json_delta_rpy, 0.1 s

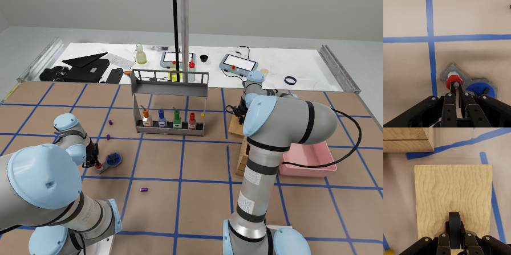R 683 -340 51, 0 1 -100, 27 96 1, 17. L 354 405 70, 0 0 -100, 100 -2 0, 7. Camera -110 -63 949, 63 1 -78, 4 -100 1

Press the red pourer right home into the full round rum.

{"right": {"position": {"x": 0.6, "y": -0.1, "z": 1.3}, "grip": 0.00}, "left": {"position": {"x": -0.5, "y": -0.2, "z": 3.9}, "grip": 0.00}}
